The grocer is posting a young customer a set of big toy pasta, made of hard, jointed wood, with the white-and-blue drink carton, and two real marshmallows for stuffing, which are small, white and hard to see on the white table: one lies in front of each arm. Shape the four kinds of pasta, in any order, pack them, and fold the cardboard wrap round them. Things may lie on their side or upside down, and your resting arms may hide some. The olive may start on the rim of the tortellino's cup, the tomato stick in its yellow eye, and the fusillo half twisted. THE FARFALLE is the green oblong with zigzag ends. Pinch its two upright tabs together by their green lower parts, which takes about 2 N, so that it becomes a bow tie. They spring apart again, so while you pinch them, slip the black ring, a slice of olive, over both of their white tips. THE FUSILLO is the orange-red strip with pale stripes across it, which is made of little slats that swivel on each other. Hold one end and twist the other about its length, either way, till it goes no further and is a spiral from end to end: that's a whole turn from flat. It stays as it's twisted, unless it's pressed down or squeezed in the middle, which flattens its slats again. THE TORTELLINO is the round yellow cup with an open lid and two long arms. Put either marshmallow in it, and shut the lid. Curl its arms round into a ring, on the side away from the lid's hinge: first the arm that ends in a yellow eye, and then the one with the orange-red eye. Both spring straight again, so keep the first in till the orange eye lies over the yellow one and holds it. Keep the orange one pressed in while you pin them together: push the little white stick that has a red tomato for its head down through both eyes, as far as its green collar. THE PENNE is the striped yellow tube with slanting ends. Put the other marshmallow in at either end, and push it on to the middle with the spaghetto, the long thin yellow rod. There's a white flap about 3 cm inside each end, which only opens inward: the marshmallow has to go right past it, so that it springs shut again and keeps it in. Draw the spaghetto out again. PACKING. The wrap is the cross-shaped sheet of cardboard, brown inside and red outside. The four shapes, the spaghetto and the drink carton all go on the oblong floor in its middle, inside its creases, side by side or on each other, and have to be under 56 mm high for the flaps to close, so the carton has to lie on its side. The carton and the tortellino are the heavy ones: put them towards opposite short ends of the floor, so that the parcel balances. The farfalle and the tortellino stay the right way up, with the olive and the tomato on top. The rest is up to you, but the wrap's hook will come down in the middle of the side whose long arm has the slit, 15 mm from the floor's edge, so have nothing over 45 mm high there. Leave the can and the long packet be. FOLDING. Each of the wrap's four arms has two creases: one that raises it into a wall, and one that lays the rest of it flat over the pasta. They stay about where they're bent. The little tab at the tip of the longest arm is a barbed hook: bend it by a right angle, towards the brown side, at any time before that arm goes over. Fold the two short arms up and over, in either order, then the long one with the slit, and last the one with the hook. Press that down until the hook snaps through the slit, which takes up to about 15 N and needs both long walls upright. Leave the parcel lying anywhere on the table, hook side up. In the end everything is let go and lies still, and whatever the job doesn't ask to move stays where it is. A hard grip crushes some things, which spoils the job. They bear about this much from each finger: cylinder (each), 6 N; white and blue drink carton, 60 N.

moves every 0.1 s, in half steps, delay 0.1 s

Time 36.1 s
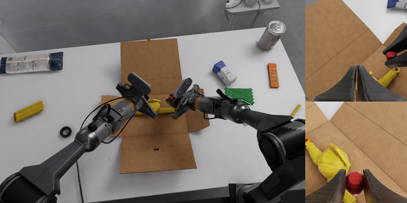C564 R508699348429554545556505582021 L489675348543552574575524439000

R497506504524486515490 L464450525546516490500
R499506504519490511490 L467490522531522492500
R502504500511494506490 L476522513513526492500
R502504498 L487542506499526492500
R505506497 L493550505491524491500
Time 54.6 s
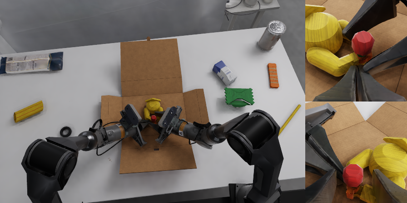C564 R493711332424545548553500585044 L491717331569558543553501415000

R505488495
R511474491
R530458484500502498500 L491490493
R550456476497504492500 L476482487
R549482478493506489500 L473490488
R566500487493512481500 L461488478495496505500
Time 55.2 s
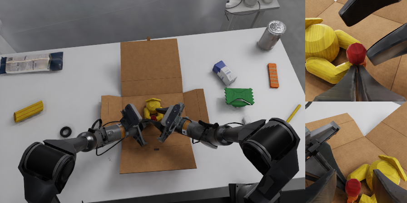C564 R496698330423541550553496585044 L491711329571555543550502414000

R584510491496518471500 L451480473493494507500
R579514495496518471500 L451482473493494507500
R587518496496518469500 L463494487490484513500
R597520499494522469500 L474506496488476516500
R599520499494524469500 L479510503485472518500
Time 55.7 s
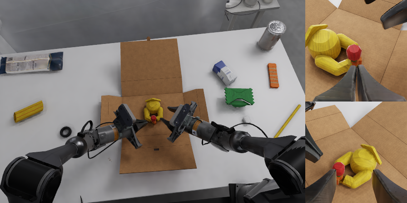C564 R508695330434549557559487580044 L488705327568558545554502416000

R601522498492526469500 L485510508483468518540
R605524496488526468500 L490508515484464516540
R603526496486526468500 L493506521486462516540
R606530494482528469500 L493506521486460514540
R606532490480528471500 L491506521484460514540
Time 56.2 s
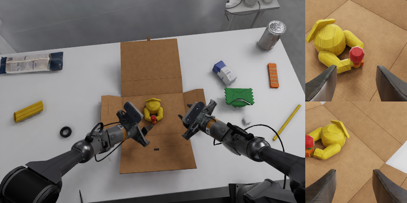C564 R525694332453560565567475570044 L490704328554567551568501427061

R600530489479526475500 L489508519484462512539
R598530489475526474500 L489508519485458510522
R600530489473528476500 L490508517484458512508
R588528490475524478500 L488512515486462512500
R586528490472526482500 L486518514485458510500
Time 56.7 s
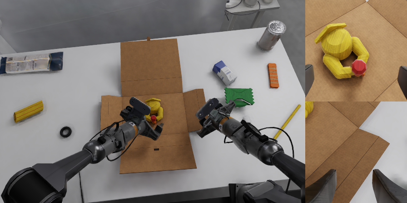C564 R545697333477573564575471560044 L493702332538573557584499446099

R590530490468528482500 L488520516483454510500
R574526488472524486500 L484518514486462510500
R575530486465526487500 L484518514485460510500
R581536485459528488500 L486518514483454510500
R563534482467522491500 L485520510486462510500
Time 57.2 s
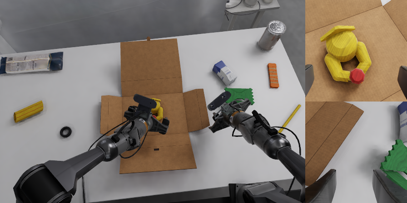C564 R558698335492582556581472552044 L495701335524577559594497466099

R564538478462522495500 L485520508485460508500
R569540479458524498500 L485520510485456510500
R577544480452528499500 L486518510483450508500
R572544477451528503500 L485518508483450508500
R552538475459520505500 L481520504485460508500
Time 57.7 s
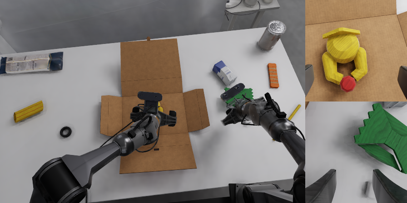C564 R574702336503593536589481542044 L497702337507582557600495494099

R542534473465518507500 L478520501489470509500
R534530474467514508500 L476520499491478509500
R530528476469514508500 L478518501491482509500
R523528477473512508500 L478516501493486509500
R517526476475510507500 L476516499493486509500
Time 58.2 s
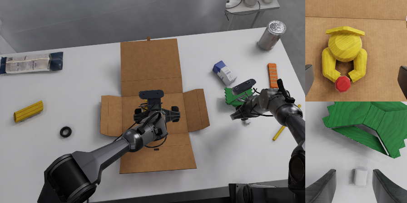C564 R581704336503597523593489535044 L498702338502583555600495504099

R509524475479508507500 L476518499493488509500
R509522475481506507500 L476518499493490509500
R509522475481508507500 L476518497495492509500
R511522475479508507500 L476516497495494509500
R509522475479508509500 L480514499495496507500
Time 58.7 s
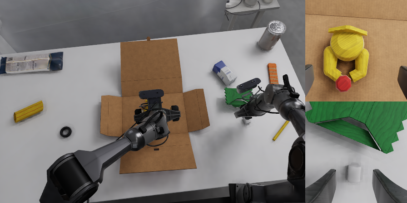C564 R585706336502598518594492532044 L497703337498584554600497507099

R503520476481506507500 L484510500497496506500
R497518475485504506500 L492506499
R493516475487502506500 L494502501
R493516477487502506500
R493516477487502506500
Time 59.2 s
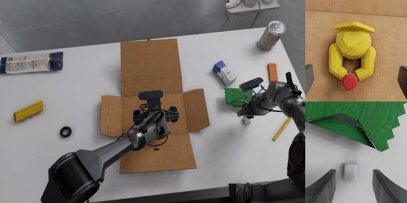C564 R586706336501599516595494531044 L495704337496585553600499509099

R493516477487502504500
R495512479489502505500
R496508485494502503500
R497506490
R499506494
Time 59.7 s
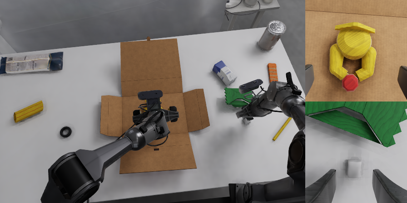C564 R585707334499599512595497530044 L495704337496585553600499509099

R499506494
R501504496
R500502500
hold
hold
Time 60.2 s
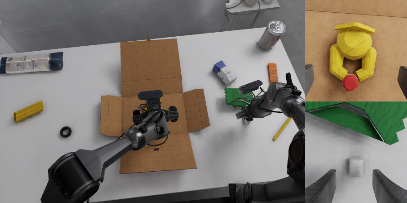C564 R585708333499599511595498530044 L495704337496585553600499509099

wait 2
R500502500496500499500 L497512506500504500500
R500506502490502497500 L494522511500508500500
R501512504483506494500 L491540521500510500500
R503514506479508493500 L495550525500512500500
R505510507483506494500 L497540520500510500500
R505514505487504494500 L502534518502508500500
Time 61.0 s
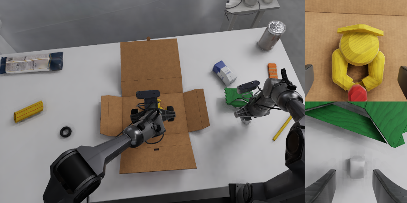C564 R585712333501600499596500527044 L492711341497585552600501505099

R505518505489504492500 L505530519
R505518505491502493500 L506526517
R503518505495500495500 L506520513
R503516505 L507512509
R503514506 L507508507
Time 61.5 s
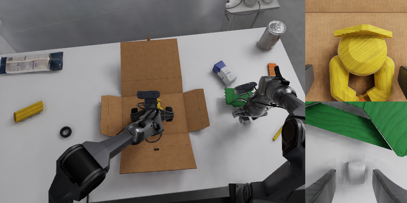C564 R585716332502600492597500525044 L492716343497585552600502503099

R505514507 L509506509
R505512507 L509504507
R504514503 L507502505
R504516503 L509498505
R504512503 L509496505
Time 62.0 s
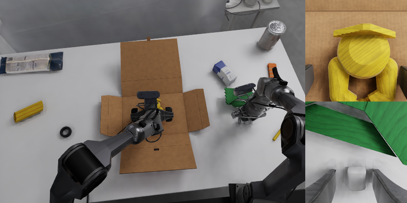C564 R585718333502600492597500526044 L492717343497585552600502503099

R504508503 L509496505
R504504503 L509496505
R504504503 L507496505
R504504503 L506498503
R504504503
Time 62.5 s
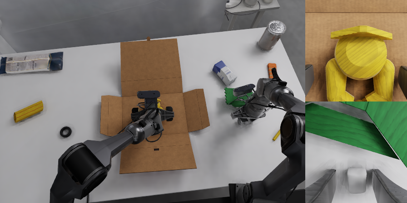C564 R585719333502600492597500526044 L493717344498585553600501502099

R504504503 L502498500500500500460
R504504503 L500498500500500500460
R504504503 L500500500500500500460
R504504503 L500500498498500500460
R504504503 L500500500498500500460
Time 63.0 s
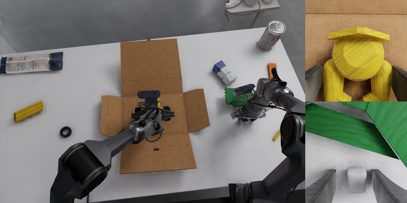C564 R585719333502600492597500526044 L493717344499585553600500502078

R504504503 L498500500500500500460
R504504503503500496495
R504504503503500496495
R504504503503500496495
R502504502502500498495
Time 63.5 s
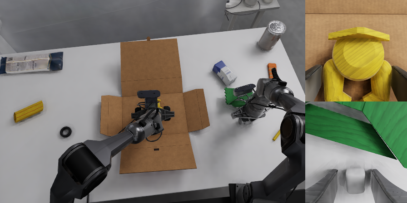C564 R586719333503600493597499525038 L493717344499585553600500502078

R500504502502498498495
R500502500500500500495
R498502500500500500495
R498502500500500500495
R498502498500500500495
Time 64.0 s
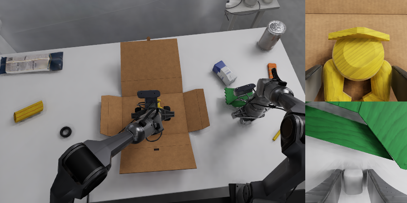C564 R586719333504600494597498525028 L493717344499585553600500503078

R498502498500500500495
R498502498500500500495
R498502498498500500495
R498502498498500500495
R498502498498500500495
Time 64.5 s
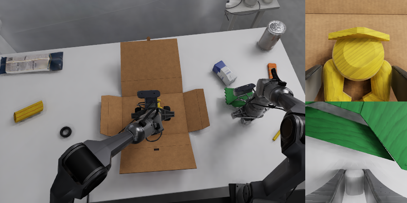C564 R586719333504600494597498526020 L493717344499585553600500502078

hold
hold
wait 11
L494492497
L491484493
L466476481
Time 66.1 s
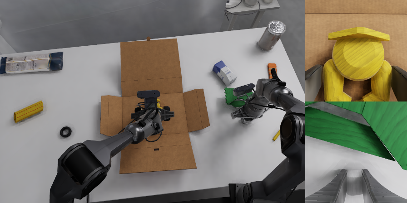C564 R586719333504600494597498525017 L491717343498585552600501503078

L447470471500498500490
L459470478
L466474483
L472480484505500495490
L472484484505500495490
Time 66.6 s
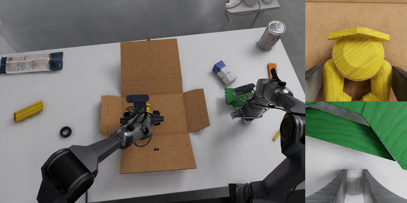C564 R586719333504600494597498525017 L481715337495586550600503505078

L475484489505500497490
L485484494506502497490
L494484497507502495490
L498484500507502495490
L500486500505502495490
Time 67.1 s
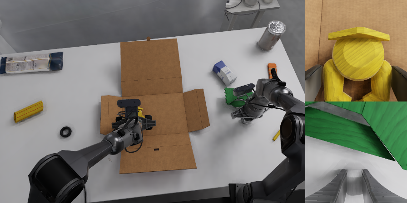C564 R586719333504600494597498525017 L474715333495586551600503505078

L498486502505500495490
L498486500505500495490
L496486499505500497490
L500486502505502497490
L505486505505502497490
